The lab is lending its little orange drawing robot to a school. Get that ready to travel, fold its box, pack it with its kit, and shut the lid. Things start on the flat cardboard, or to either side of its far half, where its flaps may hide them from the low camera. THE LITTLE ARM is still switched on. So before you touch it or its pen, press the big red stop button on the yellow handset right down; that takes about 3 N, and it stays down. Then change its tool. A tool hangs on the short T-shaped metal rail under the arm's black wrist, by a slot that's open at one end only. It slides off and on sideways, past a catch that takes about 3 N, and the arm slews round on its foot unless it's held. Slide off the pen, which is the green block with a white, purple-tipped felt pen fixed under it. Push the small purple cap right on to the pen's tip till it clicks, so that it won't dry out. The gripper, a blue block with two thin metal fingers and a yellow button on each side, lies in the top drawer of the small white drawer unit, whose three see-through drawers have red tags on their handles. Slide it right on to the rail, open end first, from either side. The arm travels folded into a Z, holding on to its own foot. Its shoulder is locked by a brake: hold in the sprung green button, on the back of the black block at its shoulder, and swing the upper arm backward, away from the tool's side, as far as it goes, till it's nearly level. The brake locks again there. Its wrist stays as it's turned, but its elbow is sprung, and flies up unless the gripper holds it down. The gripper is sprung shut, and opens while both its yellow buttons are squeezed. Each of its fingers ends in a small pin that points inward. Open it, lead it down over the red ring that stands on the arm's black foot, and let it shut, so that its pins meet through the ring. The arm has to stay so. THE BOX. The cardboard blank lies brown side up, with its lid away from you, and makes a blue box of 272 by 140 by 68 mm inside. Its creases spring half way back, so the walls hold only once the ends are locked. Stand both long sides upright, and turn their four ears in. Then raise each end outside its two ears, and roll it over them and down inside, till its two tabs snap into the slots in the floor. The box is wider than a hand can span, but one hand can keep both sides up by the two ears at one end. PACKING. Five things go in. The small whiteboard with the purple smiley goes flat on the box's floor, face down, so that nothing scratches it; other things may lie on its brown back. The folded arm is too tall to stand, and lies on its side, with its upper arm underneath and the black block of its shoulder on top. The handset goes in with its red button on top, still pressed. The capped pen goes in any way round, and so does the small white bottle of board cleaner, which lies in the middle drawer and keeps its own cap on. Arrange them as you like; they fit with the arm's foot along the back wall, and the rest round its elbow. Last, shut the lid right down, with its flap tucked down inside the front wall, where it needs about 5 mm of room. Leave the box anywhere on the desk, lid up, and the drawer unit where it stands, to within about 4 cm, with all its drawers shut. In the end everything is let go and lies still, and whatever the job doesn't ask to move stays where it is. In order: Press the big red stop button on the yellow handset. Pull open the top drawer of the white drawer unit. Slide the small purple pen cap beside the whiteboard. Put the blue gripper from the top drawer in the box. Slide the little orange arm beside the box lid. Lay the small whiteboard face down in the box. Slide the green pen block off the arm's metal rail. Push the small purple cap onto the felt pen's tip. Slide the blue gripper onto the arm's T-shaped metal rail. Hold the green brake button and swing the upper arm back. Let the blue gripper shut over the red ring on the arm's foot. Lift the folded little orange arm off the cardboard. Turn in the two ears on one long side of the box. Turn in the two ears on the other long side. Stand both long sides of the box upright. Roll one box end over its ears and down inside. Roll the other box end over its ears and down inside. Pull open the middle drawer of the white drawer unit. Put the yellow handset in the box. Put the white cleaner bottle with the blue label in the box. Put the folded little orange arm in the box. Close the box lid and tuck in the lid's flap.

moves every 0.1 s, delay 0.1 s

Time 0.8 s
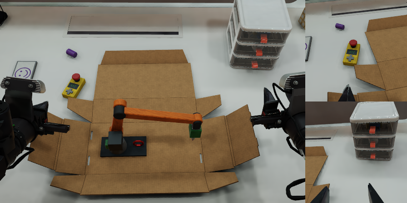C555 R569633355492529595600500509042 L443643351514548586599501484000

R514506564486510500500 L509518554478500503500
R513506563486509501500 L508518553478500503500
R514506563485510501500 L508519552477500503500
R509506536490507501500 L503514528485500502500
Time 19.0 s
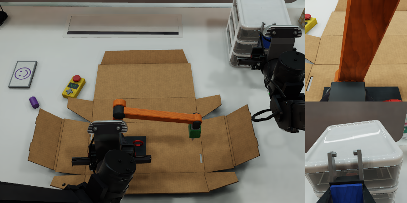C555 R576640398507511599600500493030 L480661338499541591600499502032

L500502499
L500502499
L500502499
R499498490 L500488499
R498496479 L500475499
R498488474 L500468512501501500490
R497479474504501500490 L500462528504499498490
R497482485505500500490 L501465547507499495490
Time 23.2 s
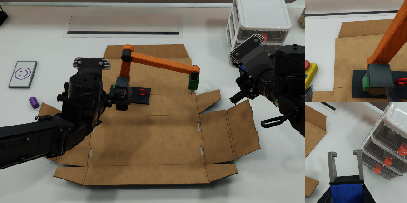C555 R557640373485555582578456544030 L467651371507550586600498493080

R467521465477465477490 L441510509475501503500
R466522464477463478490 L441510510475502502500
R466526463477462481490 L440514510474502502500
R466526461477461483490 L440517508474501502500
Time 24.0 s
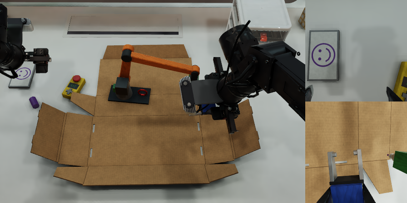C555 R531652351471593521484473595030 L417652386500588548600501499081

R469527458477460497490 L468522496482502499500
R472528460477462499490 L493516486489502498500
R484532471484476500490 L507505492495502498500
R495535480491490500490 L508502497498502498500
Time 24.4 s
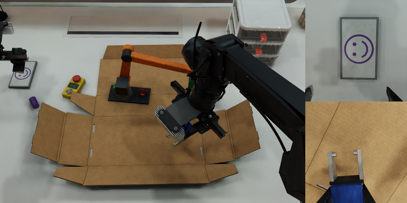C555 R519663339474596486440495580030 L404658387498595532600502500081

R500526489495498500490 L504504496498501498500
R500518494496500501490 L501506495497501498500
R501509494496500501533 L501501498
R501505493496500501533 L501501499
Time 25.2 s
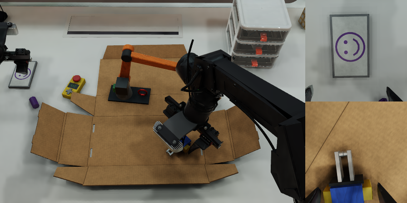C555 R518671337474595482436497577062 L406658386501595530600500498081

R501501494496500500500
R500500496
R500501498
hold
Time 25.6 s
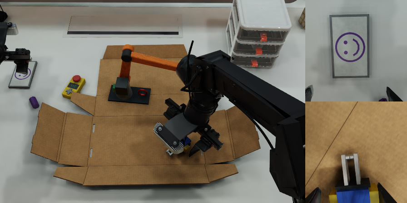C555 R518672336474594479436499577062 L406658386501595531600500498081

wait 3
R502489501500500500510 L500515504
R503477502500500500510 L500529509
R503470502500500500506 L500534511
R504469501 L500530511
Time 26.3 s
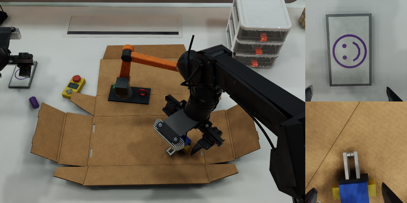C555 R519667336474594479436500577071 L406665387501596530600500498081

R503480500 L500519510
R502491499 L500513508
R500497499 L501506505
R500497500 L500501503
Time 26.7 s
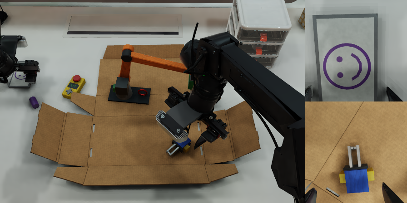C555 R520661336474594478436501577071 L406673390501596529600500497081

R500497500 L500499502
R500498500
R500498500
hold
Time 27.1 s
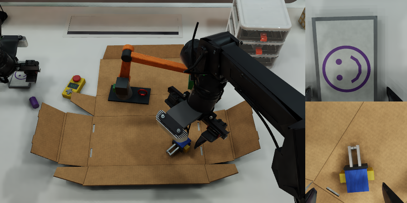C555 R520661336474594478436500577071 L406673390501595530600500497081

hold
hold
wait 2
R497494502501516503510 L500500500501500501465
R496488503502533507510 L500500500501500501465
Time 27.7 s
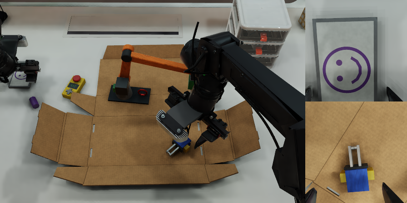C555 R520661336474594479438500578074 L406673391501595531600500497074

R493482507502543511506 L501500500500500500478
R492481510500545514500 L501500499499500500487
R491482511497545516500 L501500500500500500487
R491482510496544518500 L500501500500500500487
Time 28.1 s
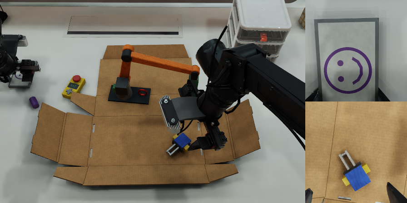C555 R519655336457590497483495598081 L406673391500595531600501497059

R491481510494542521500 L500485494
R491479511492541524500 L501469488
R491478511489538527500 L512456483505497495490
R491477511487536530500 L522453481510494489490
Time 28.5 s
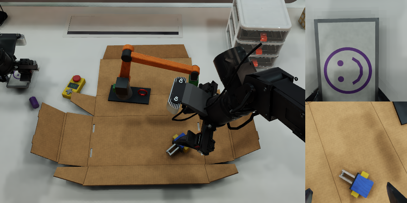C555 R517649337440578517534506594081 L407668387501595530600500498059

R491476510485533532500 L534457483515492484490
R491475510484530533500 L540459485518491482490
R492473510483526535500 L543462485518491479490
R492472510482524536500 L545462485517492477490
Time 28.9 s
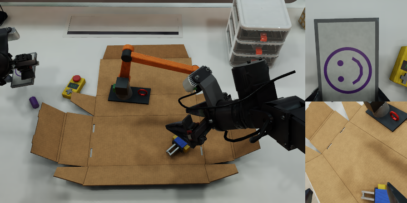C555 R515642339424558531560542568081 L420653377515588545598480507059

R492471510479520537500 L547465483515494474490
R493470510478516538500 L546466482513495473490
R493469508477512539500 L547467481511498472490
R493467508476508539500 L548467480510500472490
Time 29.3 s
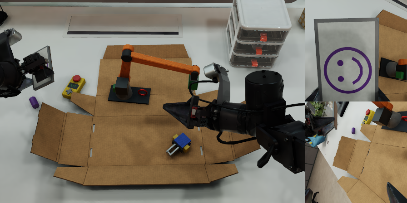C555 R512634341413531539546581536081 L438642368537571560586449508059

R494468507474503538500 L549469479508502471490
R495470506472499537500 L550470478507503470490
R497480504483498524500 L550471477505506470490
R500489503493499511500 L550471476503508471490
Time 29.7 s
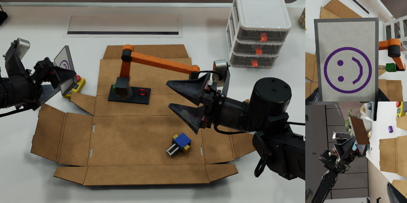C555 R509625342407505537506600503081 L457633358560549563562421502059

R501494503499501503500 L550473475501510472490
R501498503 L550475474500512472490
R501498503 L551478473499515474490
R501498503 L551479472498516475490
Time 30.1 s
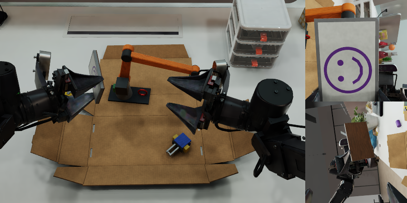C555 R509623342407502536501600498081 L476626348581525553531405497059

R501497503 L551486471495518477490
R501498503 L550491470494520478490
R500499502 L530494482497513486490
L510493493501505494490
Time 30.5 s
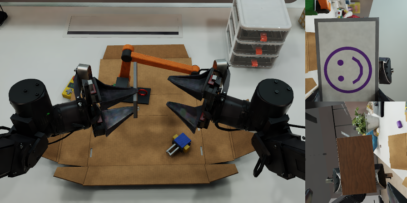C555 R509623342407501536501600499081 L495623337595504530503400502059

L499493502503499498490
L499496502
L499496502
L499496502
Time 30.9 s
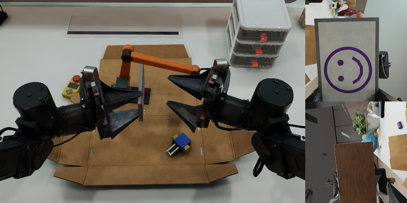C555 R509623343407501537501600499081 L497622335596501528500400502059

L499497502
L500498502
hold
hold
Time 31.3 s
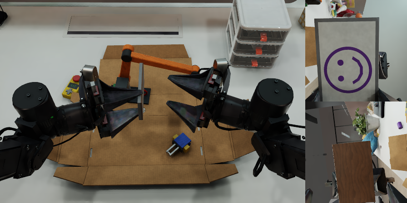C555 R509623343407501537501600499081 L496622336596500529500400501059

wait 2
R485500506
R470501511
R467501512
R472502512
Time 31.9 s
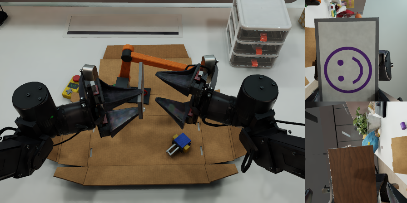C555 R501622345407500536500600500081 L496622336596500529500400500059

R481502510
R486503507
R494502504
R498502502
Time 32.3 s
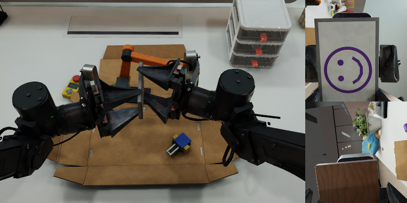C555 R494622348407500536500600499081 L496621336596500529500400500059

hold
hold
R501501500500501500465
R500501500500501500465
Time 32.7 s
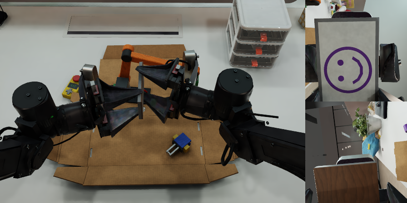C555 R494623349407500537500600499075 L496621336596500529500400500059

R500501500500500500478
R500501499500500500487
R500501499500500500487
R500501499500500500487
hold
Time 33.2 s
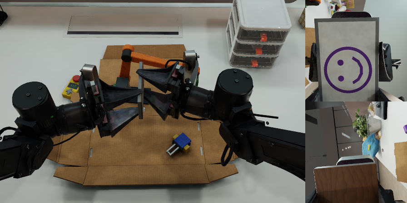C555 R494623349407500537500600499060 L496621336596500529500400500059

hold
hold
hold
L499500500499500500521
L499500500499500500521
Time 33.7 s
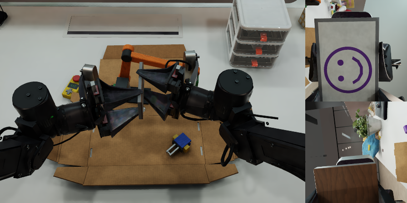C555 R494623349407500537500600499060 L496622336596500529500400500062

L500500500500500500514
hold
R501499501
hold
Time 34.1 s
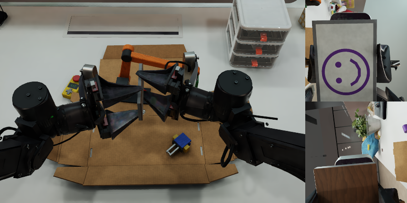C555 R494623348407501537500600499060 L496622336596500529500400500079

hold
L478500493
L456501487
L451503488510493507483
L459505490520486514483
R496511501509501486490 L466508495526481521491
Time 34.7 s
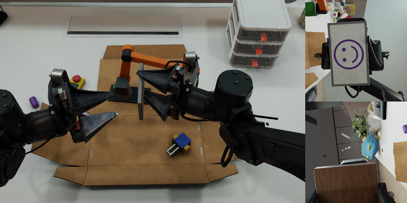C555 R494623349407501537500600499060 L481621333593502536505400492067

R492523502518501473490 L468511500527479526500
R489532502523498465490 L468512502526480531500
R490534501524495463490 L468513501524481534500
R491534500523490463490 L468515500520484537500
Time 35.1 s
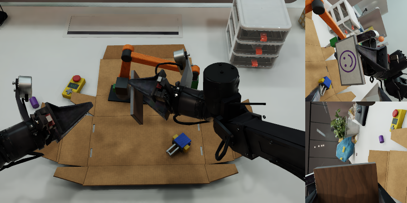C555 R491631350410521539531593521060 L469622332578512561541416465063

R492536500521487462490 L469516500517486539500
R493536499519483463490 L469515500514488541500
R493535498518480464490 L469513500513490543500
R494534497516476466490 L470512499510493544500
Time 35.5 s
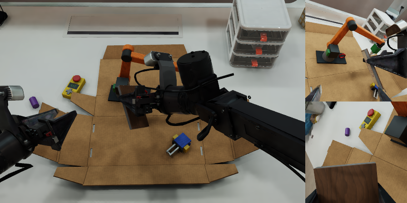C555 R487642351420550534560561551060 L458625332555529579580455461063

R494533496515474467490 L470512499507494545500
R495532495513471469490 L482509499504497530500
R495531494511469470490 L492507499501499514500
R497530494509466471490 L499505499499500504500
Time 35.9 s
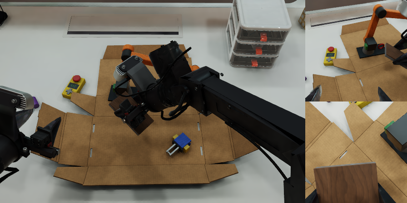C555 R484652352436573522555524580060 L449627332533541585594498465063

R497530493507465472490 L500503499
R498529492505463475490 L501503499
R500529490502462476490 L501502499
R503530489500474484490
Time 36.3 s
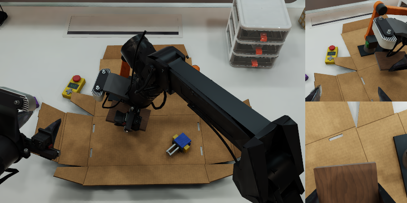C555 R480662354455589508517500598060 L449628331532542585594500465063

R506532486497487490490
R503522494498495496490
R500516497
R500510496499500500514
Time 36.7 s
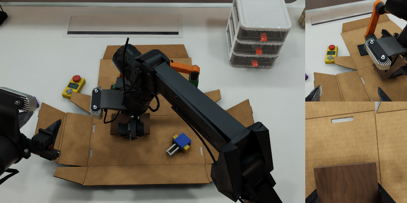C555 R481672351465594501500499600060 L449628331532542585594500465063

R500504496499500500513
R500500496498500500509
R501501494
R501502494
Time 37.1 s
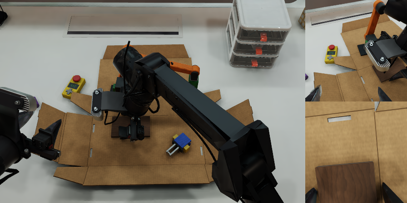C555 R481673352464593502499498600071 L449628331532542585594500465063

R501502494
R500501495
R500501497
hold
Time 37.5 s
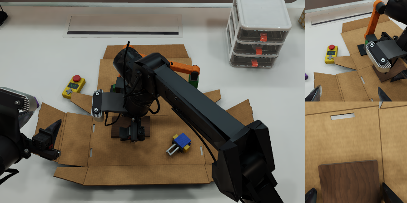C555 R482673351465594500499500600071 L449628331532542585594500465063

hold
hold
R501484498500500500507
R502469496501500500507
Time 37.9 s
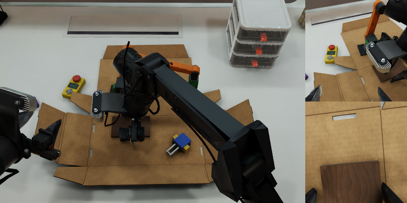C555 R482673350465594499499500600073 L449628331532542585594500465063

R509462488501501503482
R516461480501501505479
R528469476503502514488
R540480473504503521500
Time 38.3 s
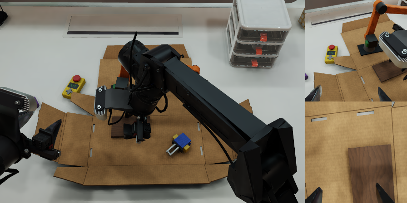C555 R487661343461592498499502600058 L449628331532542585594500465063

R551486490505503526500 L515513516500497499500
R554484507507503528500 L531526531500493499500
R554484520507502528500 L537530539501490499500
R553484525506501526500 L535525542503488498500
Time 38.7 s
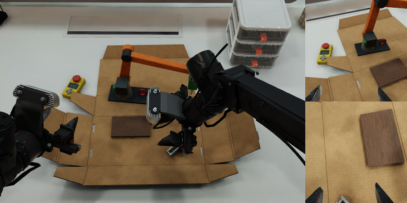C555 R508657339435576503506502600057 L457637338529545584595500468063

R548485532505500524500 L535521544504487497500
R545487536504499522500 L536522543504487497500
R541490541503499520500 L535524541503488497500
R537489544502499518500 L535525541502488497500
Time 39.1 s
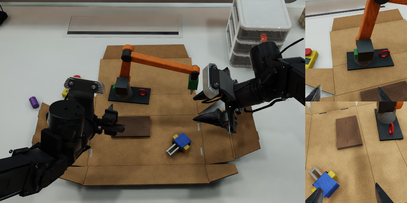C555 R528652354416554509510500600057 L472649354517544588598501481063

R532490548501499516500 L520514525502492498500
R528491549501500514500 L504503508502495498500
R515495527500500509500 L497496502502497498500
R504497505499499505500 L498496502
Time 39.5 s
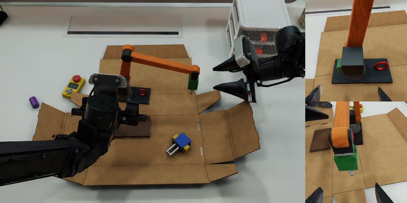C555 R541650374408537511511499599057 L480655362510544589599500488063

R497495497 L499497501
R498496498 L499498501
R499498499
R499498500
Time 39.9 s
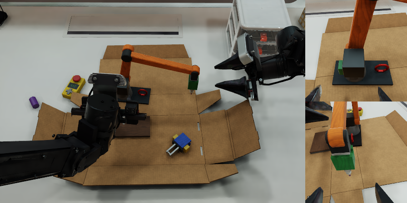C555 R541649374407535510511500599057 L479654363510543590599499489063

hold
hold
hold
hold
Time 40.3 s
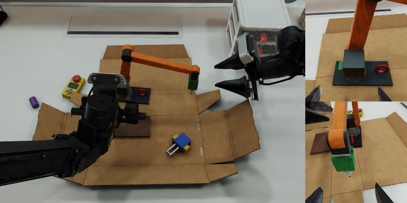C555 R541649374407534510510500599057 L479654363510543590599499490063

L503508515500501501500
L506516530500502501500
L506520534500503501500
L507517530500504501500
L507511523501503500500
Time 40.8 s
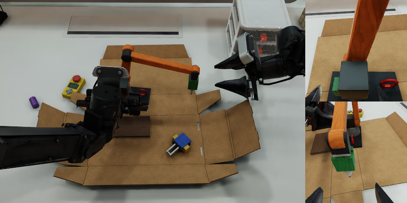C555 R541649374407534510510500599057 L480660373510542590599499489063

L506507516
L504504508
L503502503
L502501500499502501460
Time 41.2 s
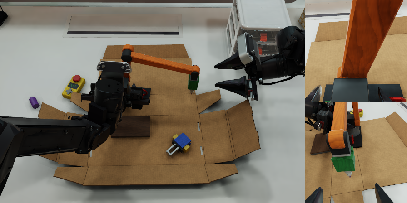C555 R541649374407534510510500599057 L482662379511542590599499489063

L502501500499502501460
L502502500499502501470
L500502500499501501487
L500502500499501501487
